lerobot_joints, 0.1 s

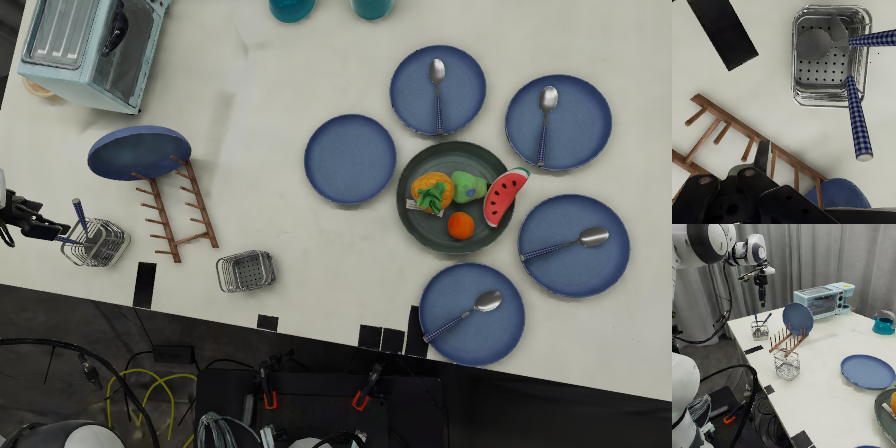R joints 44 35 -5 -74 3 107 73, 542 471 223, -3 -2 -100, 56 82 -4, 81. Camera 421 -205 926, 13 15 -98, -2 -99 -15
{"j1.pos": 44.4, "j2.pos": 34.8, "j3.pos": -5.0, "j4.pos": -73.5, "j5.pos": 3.1, "j6.pos": 106.7, "j7.pos": 73.3, "grip.pos": 91}

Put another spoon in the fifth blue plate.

{"j1.pos": 45.2, "j2.pos": 37.1, "j3.pos": -4.9, "j4.pos": -70.1, "j5.pos": 3.4, "j6.pos": 107.1, "j7.pos": 75.8, "grip.pos": 90}
